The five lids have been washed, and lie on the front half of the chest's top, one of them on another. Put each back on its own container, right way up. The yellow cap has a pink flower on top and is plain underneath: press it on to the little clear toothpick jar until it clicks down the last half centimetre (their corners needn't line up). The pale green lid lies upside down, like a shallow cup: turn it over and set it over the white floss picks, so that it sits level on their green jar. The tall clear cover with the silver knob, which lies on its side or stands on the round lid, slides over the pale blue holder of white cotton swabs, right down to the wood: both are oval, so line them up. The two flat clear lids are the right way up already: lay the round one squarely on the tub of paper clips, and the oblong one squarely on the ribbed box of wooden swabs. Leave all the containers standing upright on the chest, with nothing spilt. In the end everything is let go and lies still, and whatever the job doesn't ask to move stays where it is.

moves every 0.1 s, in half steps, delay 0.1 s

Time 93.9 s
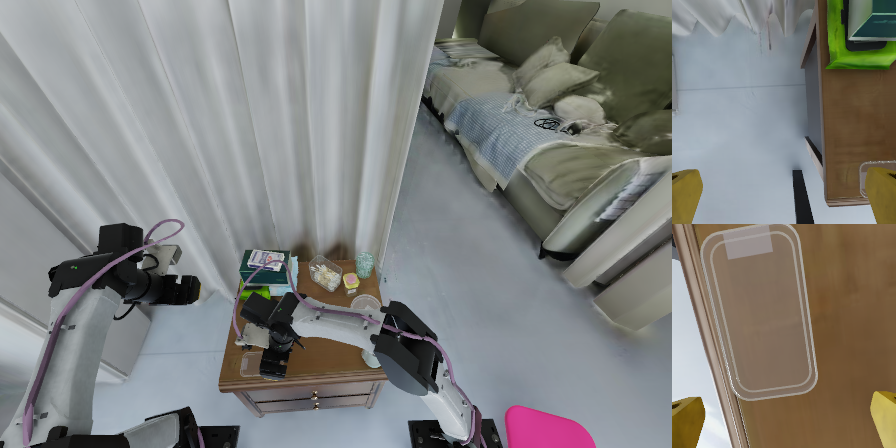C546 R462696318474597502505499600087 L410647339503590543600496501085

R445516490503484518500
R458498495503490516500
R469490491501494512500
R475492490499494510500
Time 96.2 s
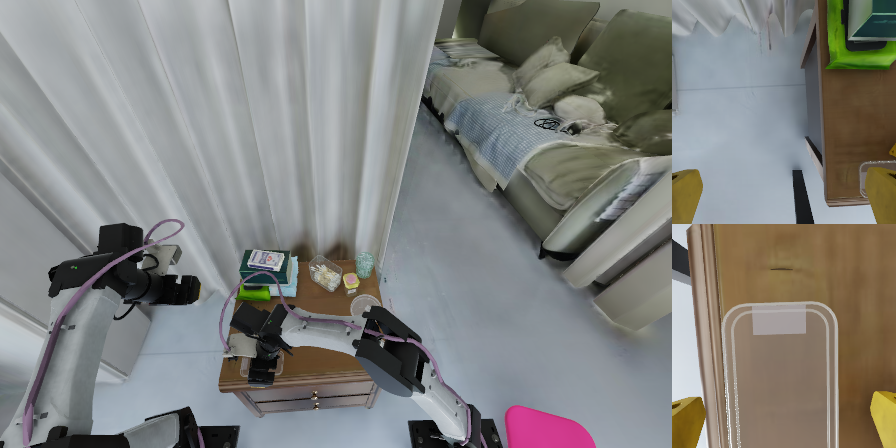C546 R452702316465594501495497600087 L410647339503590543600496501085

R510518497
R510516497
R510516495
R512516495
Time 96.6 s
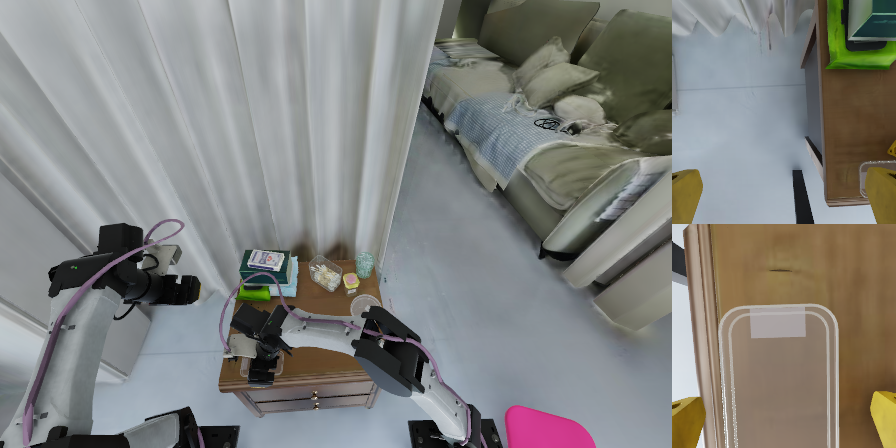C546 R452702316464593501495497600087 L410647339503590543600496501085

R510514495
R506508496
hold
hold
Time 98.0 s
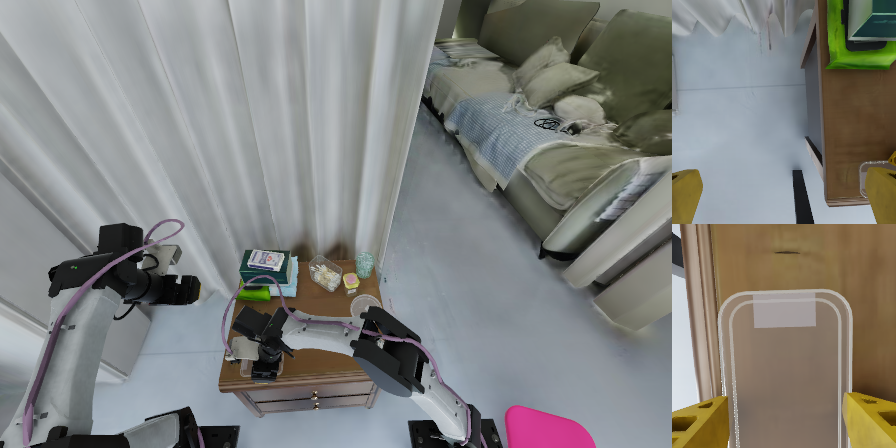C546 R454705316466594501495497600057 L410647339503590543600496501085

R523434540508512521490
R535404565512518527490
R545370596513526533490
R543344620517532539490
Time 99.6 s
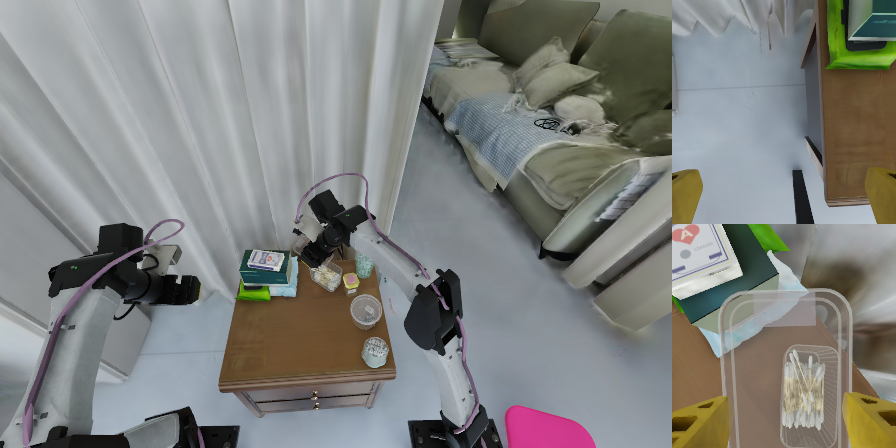C546 R487664381463586534554490584057 L410647339503590543600496501085

R544600503471514482490
R522570500485508491490
R512530501494506498490
R507510507
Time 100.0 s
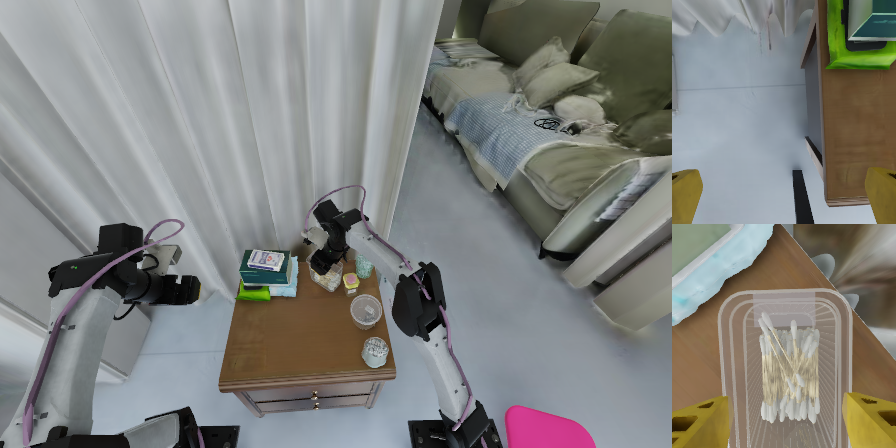C546 R493681383475594522558496581057 L410647339503590543600496502085

R503494510
R503492510
R503492508
R505494508
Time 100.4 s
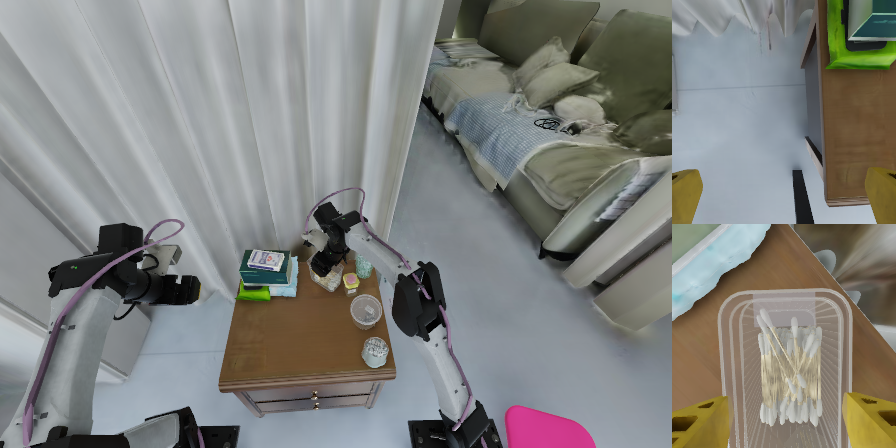C546 R493682383475594522559496581057 L410647339503590543600496502085

R504494506
R502494504
R502494504
R502494504
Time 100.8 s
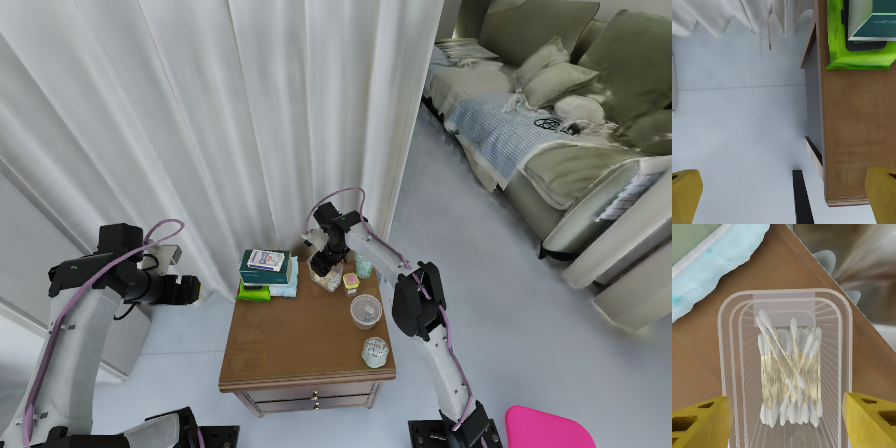C546 R493682383475594522559497580057 L410647339503590543600496502085

R502494504
R502494504
R500494502
R498494502
R498494500
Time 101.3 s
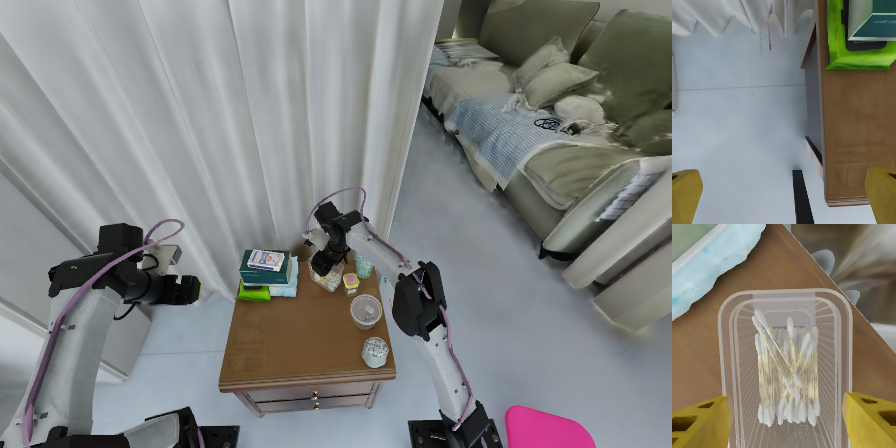C546 R494682383475594522560497580057 L410647339503590543600496502085

R498494500
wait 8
R498502502
R498506504
R498512504
R500520504
R500524502
R502528500
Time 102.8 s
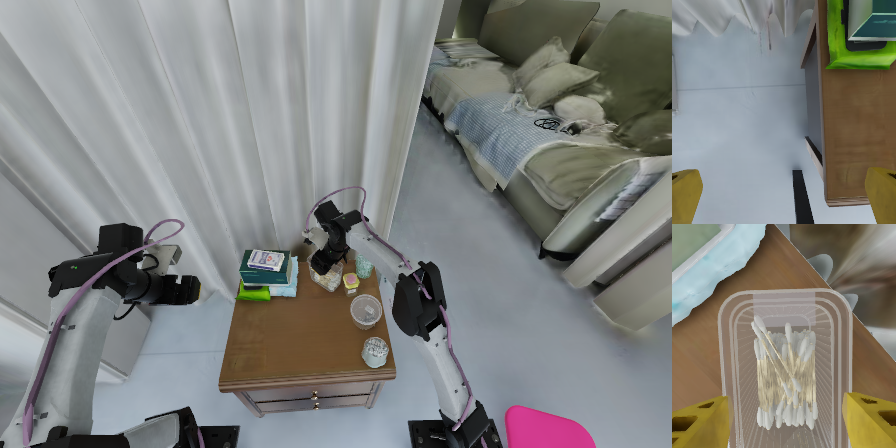C546 R493682384474594524560496580057 L410647339503590543600497502085

R502526496
R502518496
R502516496
R504518496
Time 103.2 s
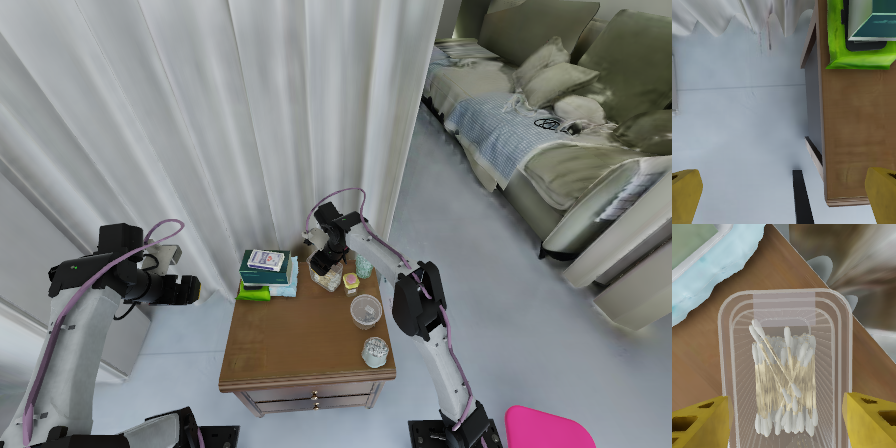C546 R493683385474594524560496580057 L410647339503590543600496502085

R504518494
R504516496
R502510496
hold
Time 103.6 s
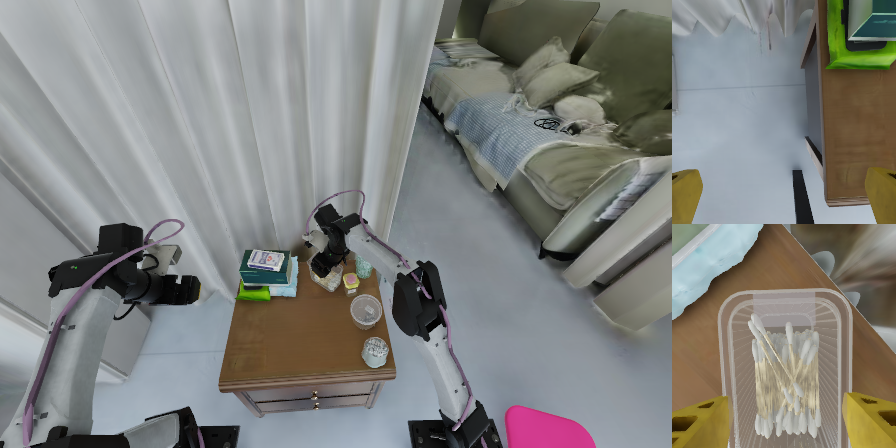C546 R493685384475594523560496580057 L410647339503590543600497502085

hold
hold
hold
hold
R502500500498500500524
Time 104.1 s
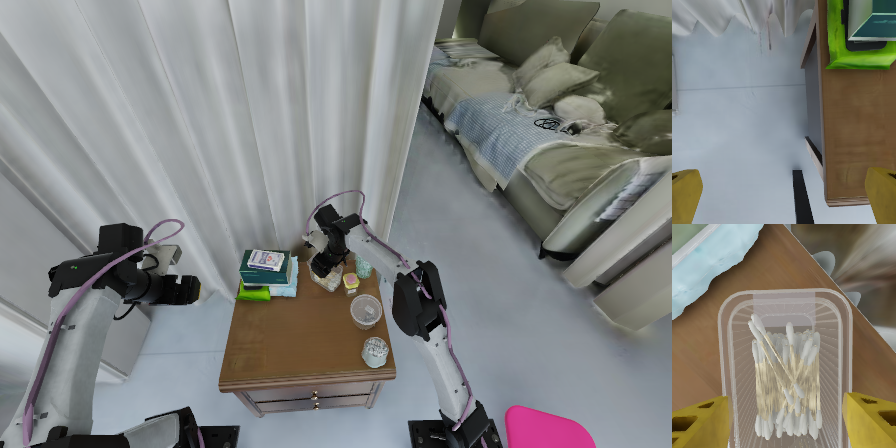C546 R493685384475594523560497580057 L410647339502590543600497502085

R500498500500500500524
R502498500500500500516
hold
hold
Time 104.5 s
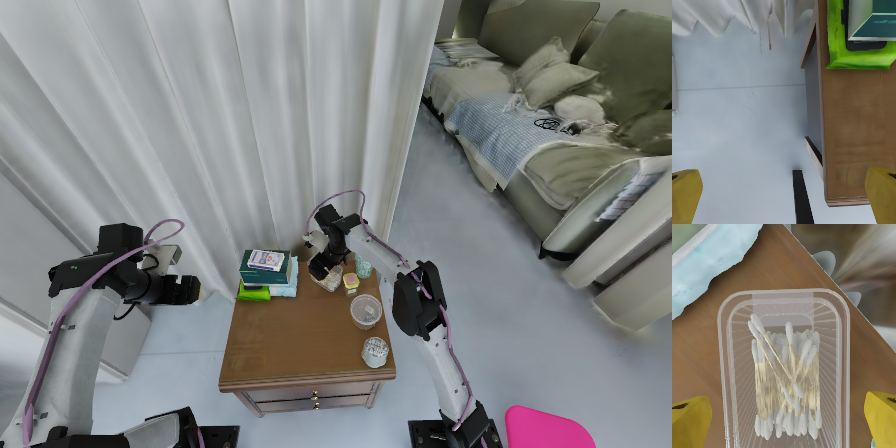C546 R493685384475594523560497580080 L410647339502590543600497502085

hold
R500492500
R500486500
R500468500
R500452500
R513448493500502500500
R528460482496506498500
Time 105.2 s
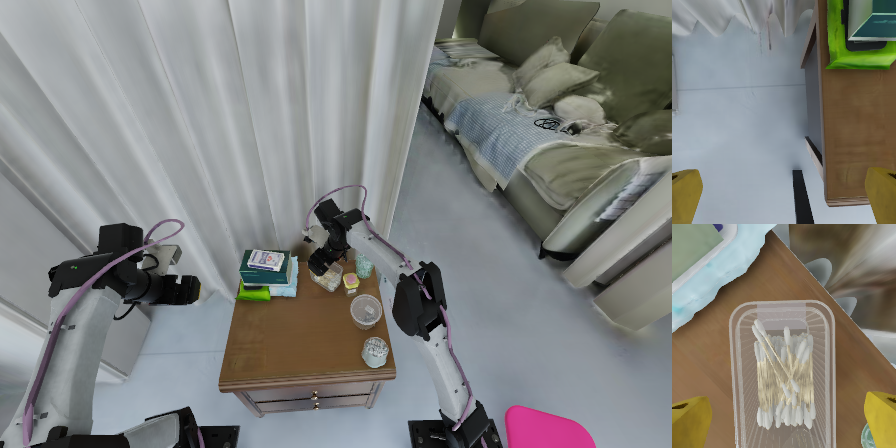C546 R493679385473593525560496580080 L410647339502590543600497502085

R570462457492518495500
R603438442496530500500
R630412434504540504500
R635396445515546507500
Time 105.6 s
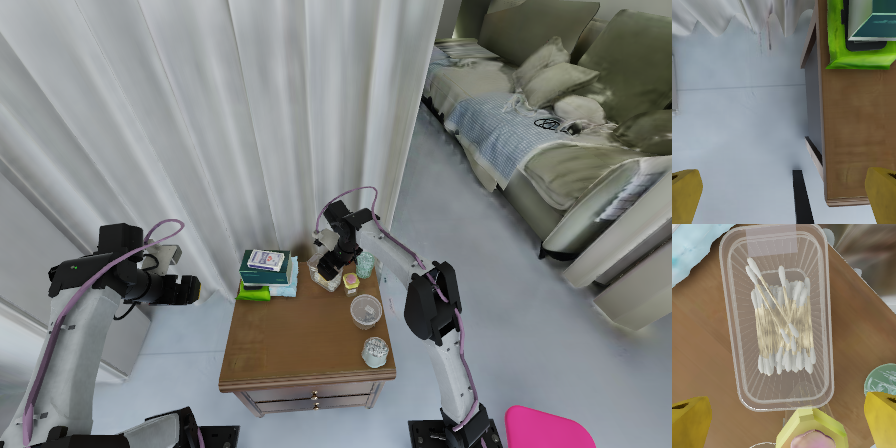C546 R504676377478596520566500575080 L410647339502590543600497502085

R635410447519550508500
R635432445516550503500
R637450443512550503500
R641454443510552501500
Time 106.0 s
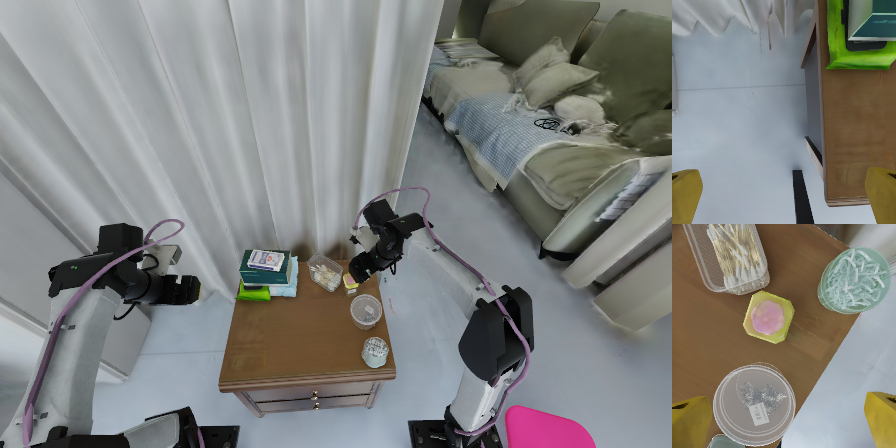C546 R526662366481593530582498557080 L410647339502590543600497502085

R645454439508552501500
R646454435508550501500
R646460425504550498500
R647468419502548498500
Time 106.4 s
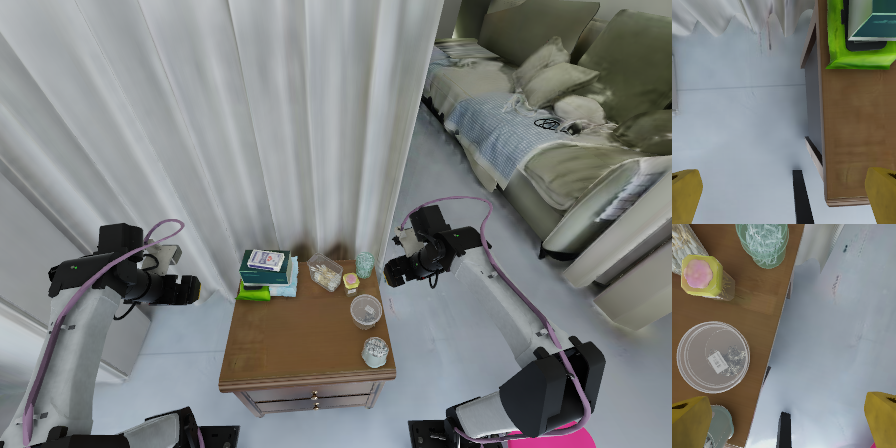C546 R550654357488591540594498533080 L410647339502590543600497502085

R632474424500544496500
R620482427498538496500
R585490445496526496500
R558498456494516498500
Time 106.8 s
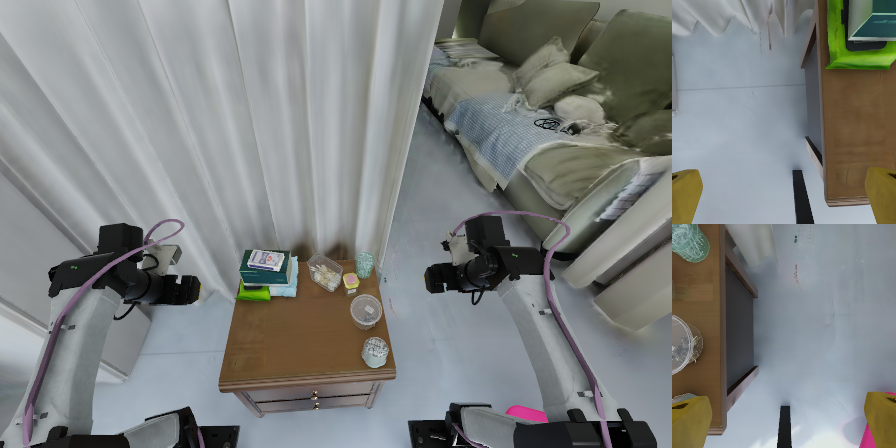C546 R572648347499589545600498506080 L410647339502590543600497502085

R524504474492504499500
R507508483494498500500
R499506490
R499504492
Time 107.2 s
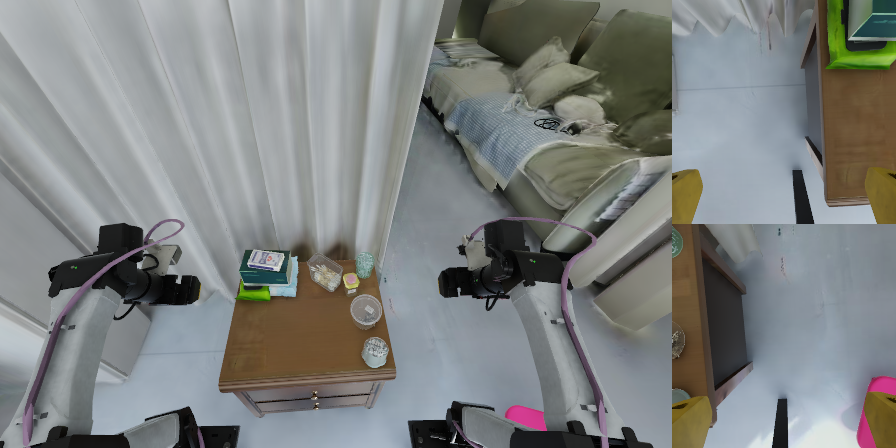C546 R577647344502590544600497501080 L410647339502590543600497502085

R498504494
R498504494
R500504494
R500502494
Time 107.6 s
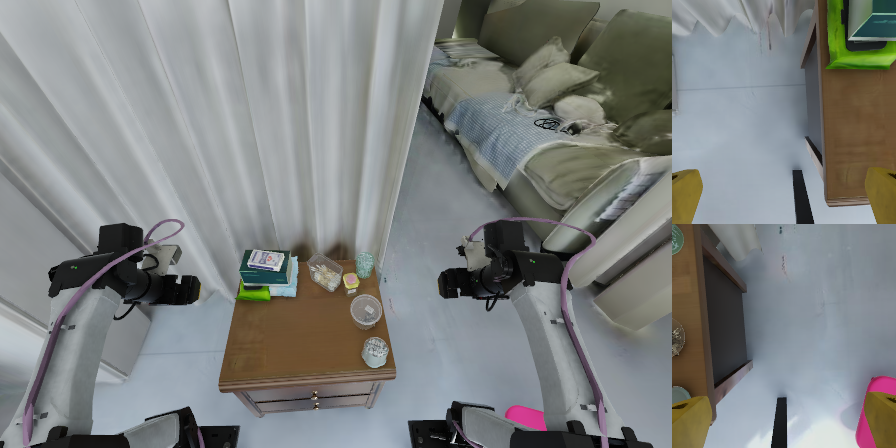C546 R577648343502590543600497502080 L410647339502590543600497502085

hold
hold
hold
hold
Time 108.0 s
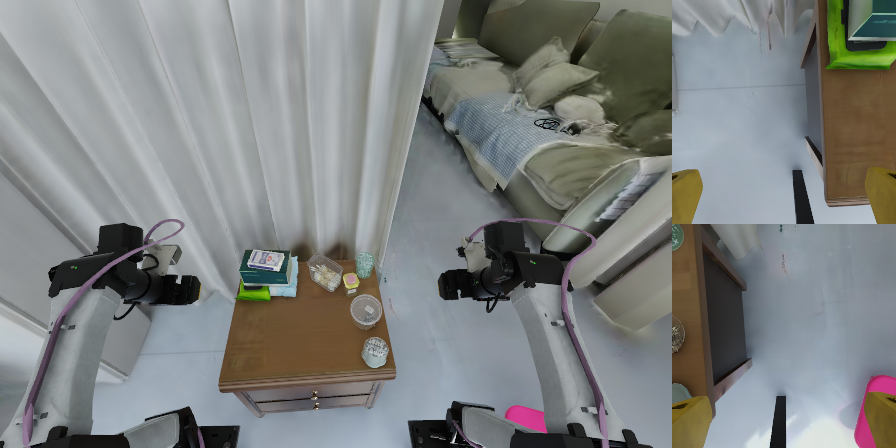C546 R577648342502590543600497503080 L410647339502590543600497502085

hold
hold
hold
hold
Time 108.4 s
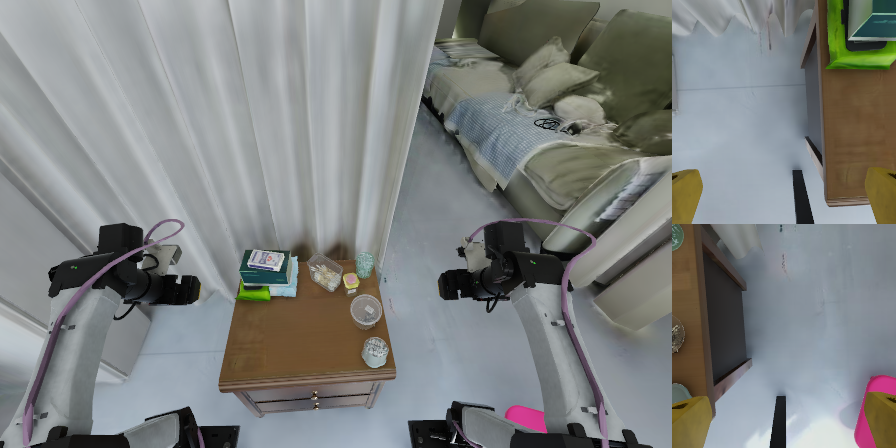C546 R577648342502590543600497503080 L410647339502590543600497502085

hold
hold
hold
hold
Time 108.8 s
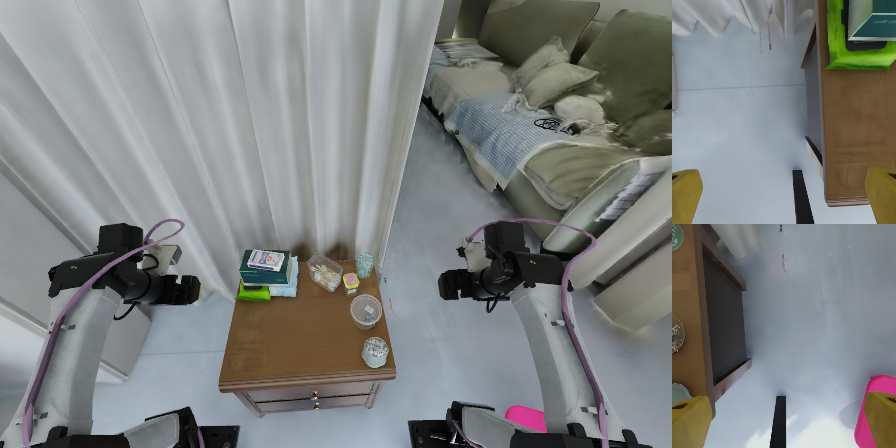C546 R577648342502590543600497503080 L410647339502590543600497502085

hold
hold
hold
hold
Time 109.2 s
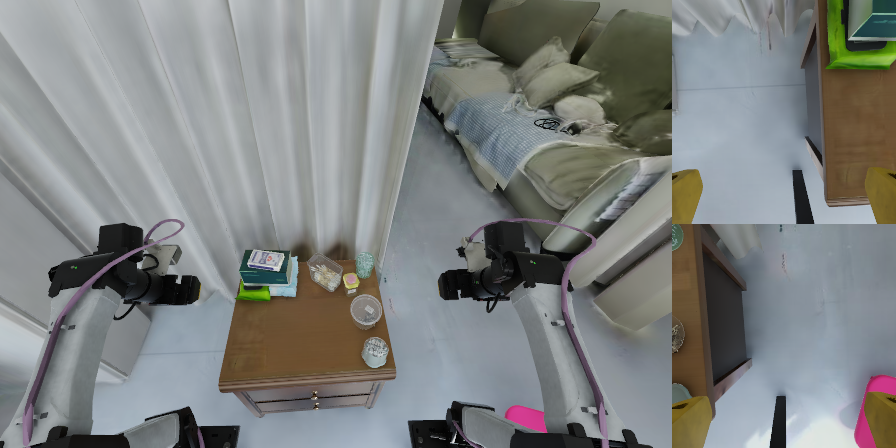C546 R577648342502590543600497503080 L410647339502590543600497502085

done
